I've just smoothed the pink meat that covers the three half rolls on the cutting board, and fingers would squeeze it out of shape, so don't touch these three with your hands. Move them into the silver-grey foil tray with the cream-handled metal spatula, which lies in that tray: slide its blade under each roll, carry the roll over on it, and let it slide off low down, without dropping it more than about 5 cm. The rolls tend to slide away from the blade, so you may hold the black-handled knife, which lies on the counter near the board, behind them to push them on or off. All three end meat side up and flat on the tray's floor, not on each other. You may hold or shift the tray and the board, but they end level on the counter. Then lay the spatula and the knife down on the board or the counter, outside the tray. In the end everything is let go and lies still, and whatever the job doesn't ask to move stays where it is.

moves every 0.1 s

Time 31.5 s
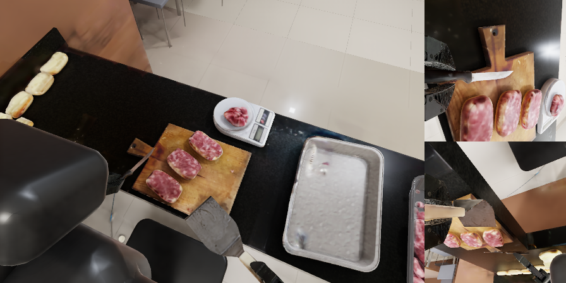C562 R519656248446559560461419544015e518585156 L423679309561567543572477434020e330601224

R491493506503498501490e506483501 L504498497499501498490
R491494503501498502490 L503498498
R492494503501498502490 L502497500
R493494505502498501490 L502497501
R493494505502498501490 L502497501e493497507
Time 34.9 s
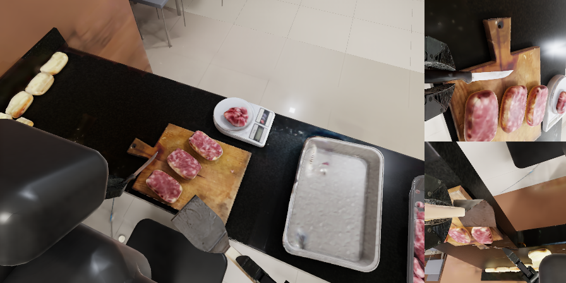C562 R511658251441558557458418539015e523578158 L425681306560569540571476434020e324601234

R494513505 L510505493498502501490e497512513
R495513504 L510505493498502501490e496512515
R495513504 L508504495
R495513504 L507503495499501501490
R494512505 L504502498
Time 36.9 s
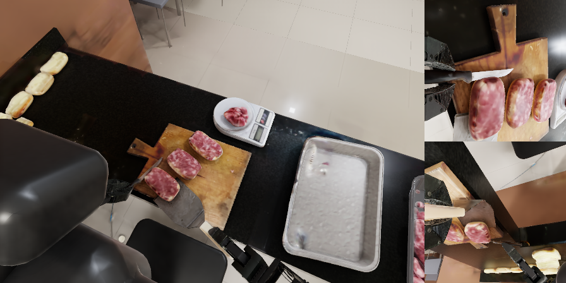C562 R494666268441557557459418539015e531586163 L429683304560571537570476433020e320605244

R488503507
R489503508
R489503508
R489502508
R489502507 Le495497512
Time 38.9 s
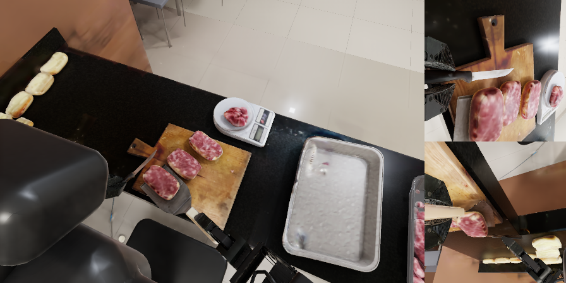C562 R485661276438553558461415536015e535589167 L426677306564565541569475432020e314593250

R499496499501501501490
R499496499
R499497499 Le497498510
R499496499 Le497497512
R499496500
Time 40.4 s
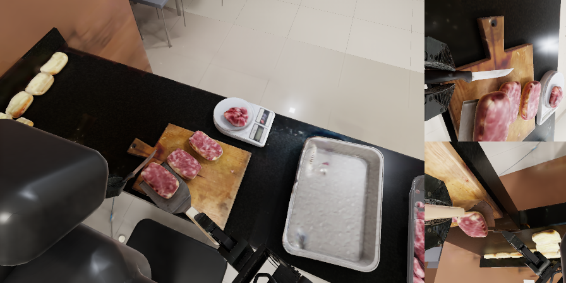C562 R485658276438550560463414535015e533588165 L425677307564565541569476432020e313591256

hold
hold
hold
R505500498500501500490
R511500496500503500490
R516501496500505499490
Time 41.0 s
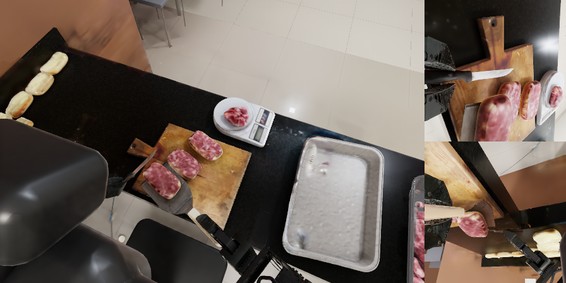C562 R487658275438550561464413535015e532587164 L425677307564565541569476432020e313591256

R517501496500505499490
R517500496500504500490
R517501496500504500490
R516501497499505499490
R515501496499505499490
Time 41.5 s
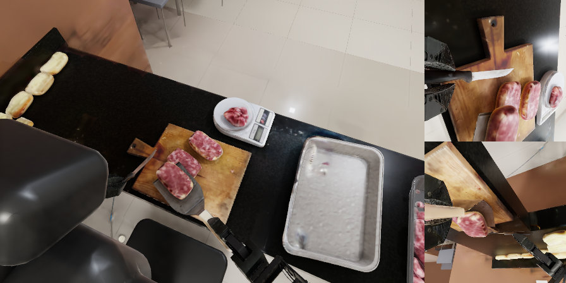C562 R494658273443550565466414537015e527586161 L425677307564565541569476432020e313591256

R515500496500504500490
R516500496500504500490
R517501496499505499490
R517500496499505500490
R517500496500505500490
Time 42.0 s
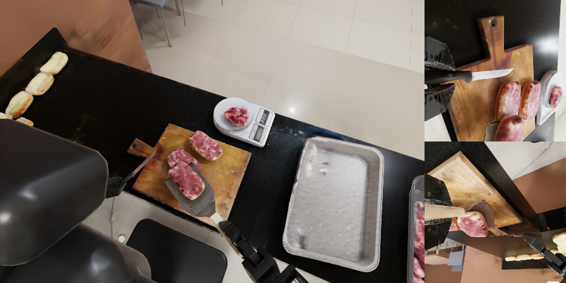C562 R501657271447551568469414540015e524584159 L425677307564565541569476432020e313591256

R517500497500505500490
R516501496500505499490
R515501496500504499490
R515501496499504500490
R517500497499505500490
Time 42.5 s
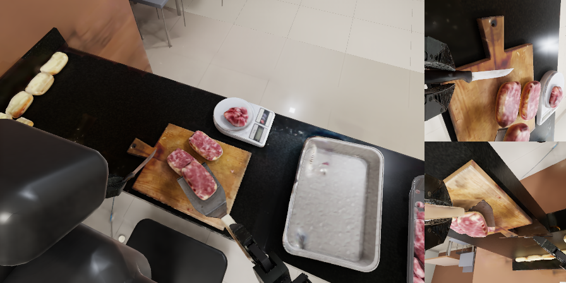C562 R509657270453551572472414543015e521583157 L425677307564565541569476432020e313591256

R517500497500505500490
R516500496500505500490
R516500496499505499490
R517500497499505499490
R517501497500505500490
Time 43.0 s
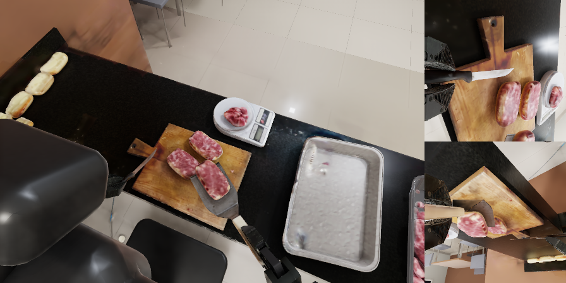C562 R516657268459552575475414545015e519582156 L425677307564565541569476432020e313591256

R516501497500504500490
R516500497500504500490
R516499497500505500490
R517500497499505500490
R517500497499505499490
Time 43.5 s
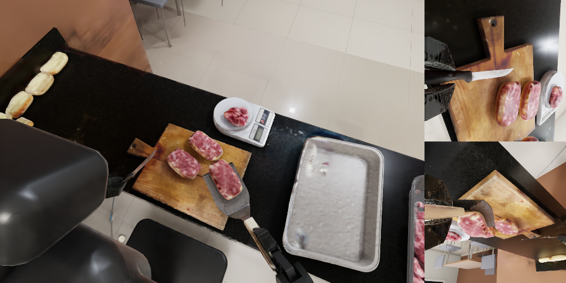C562 R523657267464552578478414547015e518581156 L425677307564565541569476432020e313591256

R517501497499505499490
R517500497500505500490
R518501497500505499490
R516500498500505499490
R516499498500505500490
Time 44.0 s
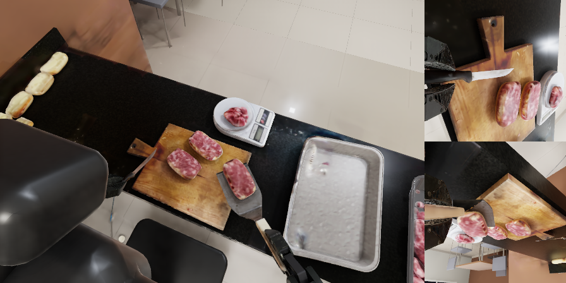C562 R530657266470552580481415549015e517581156 L425677307564565541569476432020e313591256

R517500498499505500490
R518500498499505500490
R517500498499505499490
R517500498499505499490e498503499
R517500498500505500490
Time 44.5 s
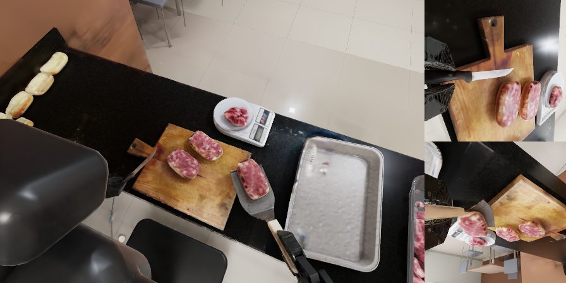C562 R538656265477553581486415551015e516580155 L425677307564565541569476432020e313591256

R517499499500505500490
R516499499500504499490
R516499499499504499490
R517499500499505499490
R517498500499505499490
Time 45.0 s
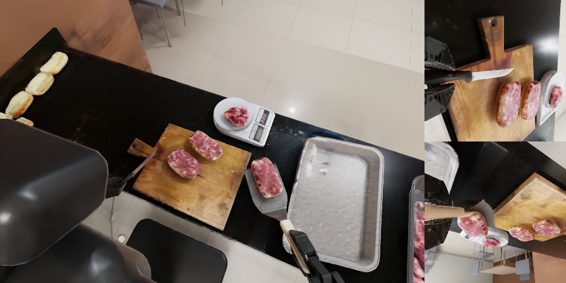C562 R546656265483554583489416553015e517580155 L425677307564565541569476432020e313591256

R516498499499505500490
R517498499499505500490
R517499499499504499490
R517499500498504499490
R516499500498505500490
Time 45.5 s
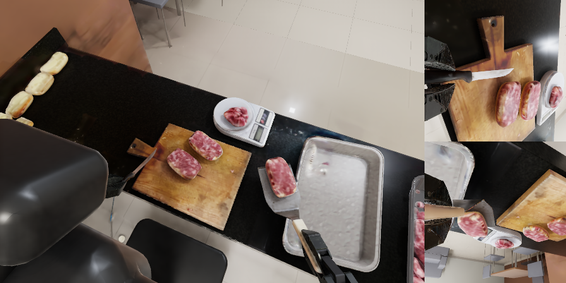C562 R553655265490555583494417555015e517580156 L425677307564565541569476432020e313591256

R516498500499505500490
R516498500499505499490
R517498501499504499490
R516498502499504500490
R517498501498505500490
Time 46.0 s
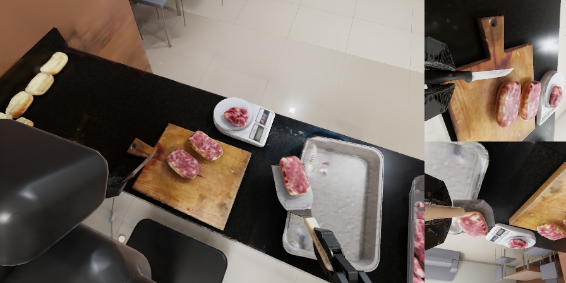C562 R561654266496557582499418557015e519579156 L425677307564565541569476432020e313591256

R517498501498505499490
R516498501499504499490
R515497502499504499490
R516498501498504499490
R516497502499504500490
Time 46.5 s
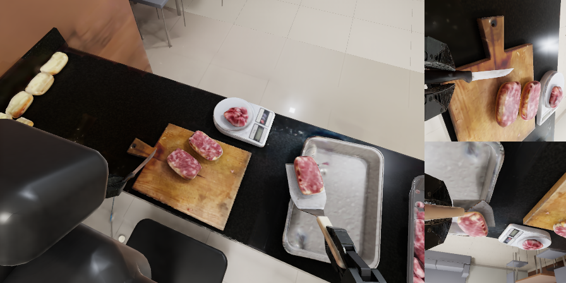C562 R568652267502559581503419559015e520578157 L425677307564565541569476432020e313591256

R516498502499504500490
R517498502499505499490
R517498502499505499490
R516497503499504500490
R516496503499504500490
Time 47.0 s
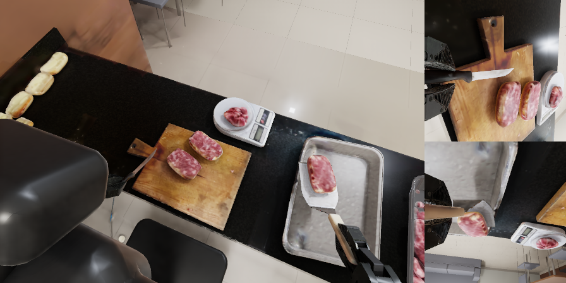C562 R575652268508560579508420560015e522578158 L425677307564565541569476432020e313591256

R516497503499504499490
R516497503499504499490
R516497503499504500490
R517496503499504500490e504506502
R517497504499504499490e504507502
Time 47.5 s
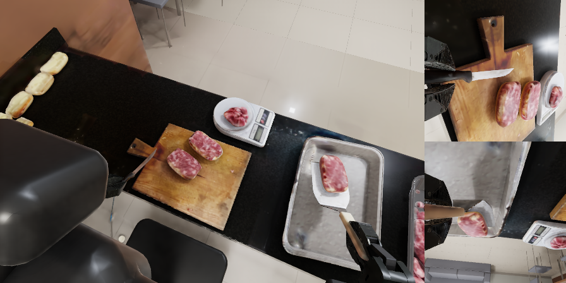C562 R582651269514562577512422561015e525579159 L425677307564565541569476432020e313591256

R518495505499504499490
R516496504499504500490
R516496504499504499490
R515497503499504499490
R510497503
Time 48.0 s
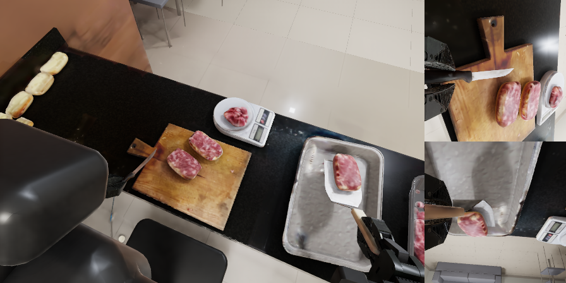C562 R589650271519564575517423562015e527580161 L425677307564565541569476432020e313591256

R510497503500502500490
R512497502500503500490
R512497502499503499490
R510497502
R509497503500502499490
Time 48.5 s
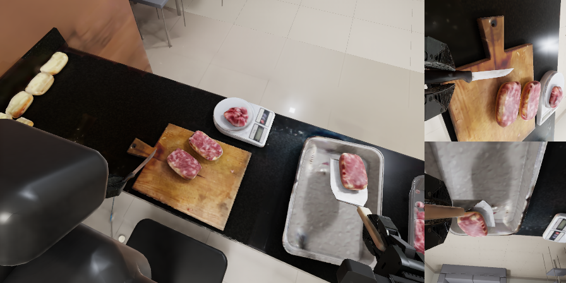C562 R593649272521565573519424562015e529580162 L425677307564565541569476432020e313591256

R509497502
R508498502500502500490
R507498502
R508497501499502499490
R508497501
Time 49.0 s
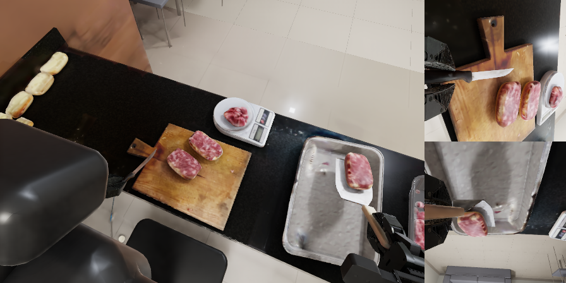C562 R596649273523565572521424562015e531580163 L425677307564565541569476432020e313591256

R506497502
R506498501
R506498500500501499490
R506497501
R505497501500501500490
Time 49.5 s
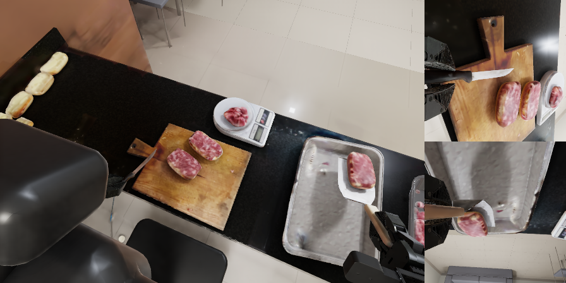C562 R597649273524565572522424562015e531580163 L425677307564565541569476432020e313591256

R505497501
R506498500500502499490
R506498500
R504498501
R504498500
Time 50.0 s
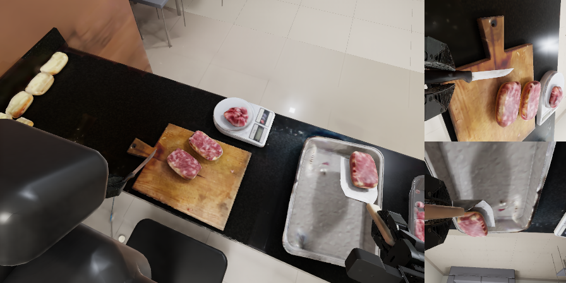C562 R598649274525565572523424561015e532580164 L425677307564565541569476432020e313591256

R505498500
R506498500499501499490
R506498501
R504497501
R503498501
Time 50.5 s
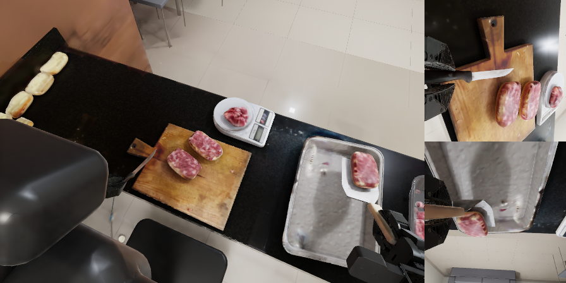C562 R600649274525566571523425562015e533580164 L425677307564565541569476432020e313591256

R503498500
R503498500
R503498499
R503498499
R502499499
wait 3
R502504504498501501490
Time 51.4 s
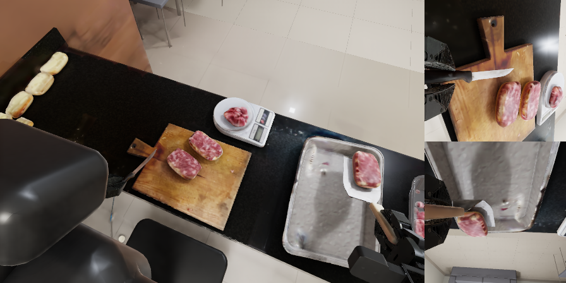C562 R601649274526566570523425562015e534580165 L425677307564565541569476432020e313591256

R503508508495501503490
R501508511495499503490
R502504513493499502490
R505504513491500503490
R504501517491499504490
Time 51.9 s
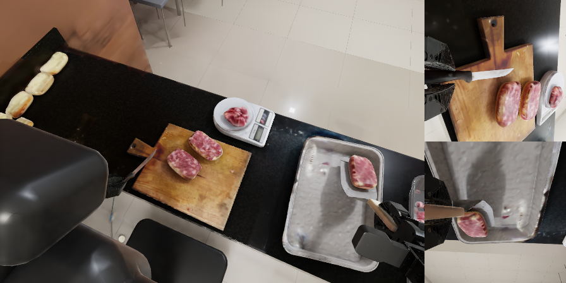C562 R603651279522576561528435571015e541580171 L425677307564565541569476432020e313591256

R503501515492499503490
R503497514493499502490
R503495513493499503490
R504492514493500503490
R503493511494500502490
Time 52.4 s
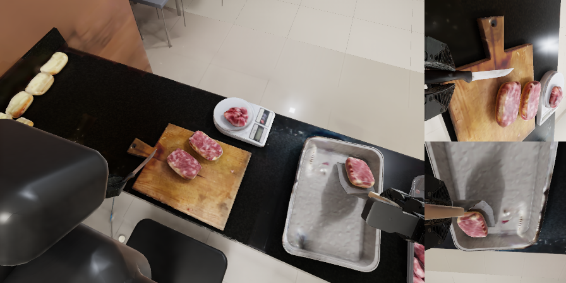C562 R605650284518585550531447579015e549579179 L425677307564565541569476432020e313591256

R503492512495499502490
R504492512493500503490
R505491515493500502490
R502492514495499502490
R498495502
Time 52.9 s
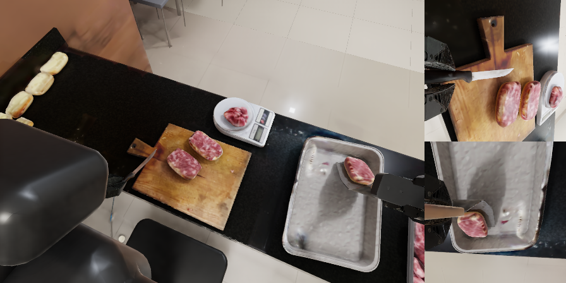C562 R606646289514590540532457584015e555578187 L425677307564565541569476432020e313591256

R496498492
R495500486
R495500485
R495499485
R495499485
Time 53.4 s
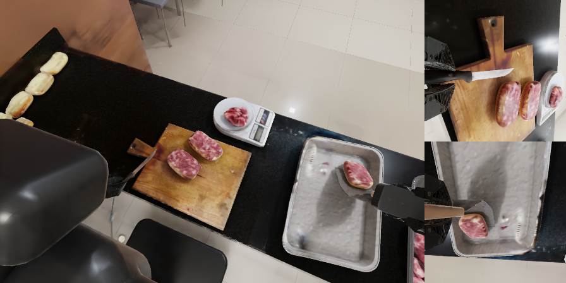C562 R603645283514590541532457584015e552578183 L425677307564565541569476432020e313591256

R495499485
R496500490
R496500490
R495500487
R495500484
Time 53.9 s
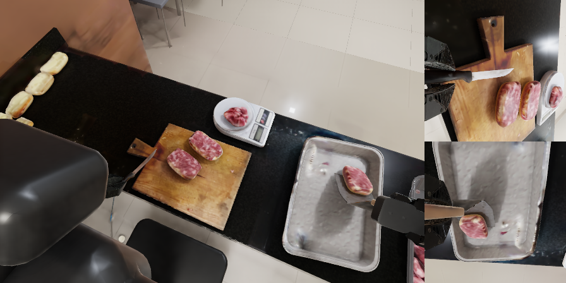C562 R601645277514590541532457584015e548578178 L425677307564565541569476432020e313591256

R495500484
R494500485
R494501485
R495501484
R495501485e490505490
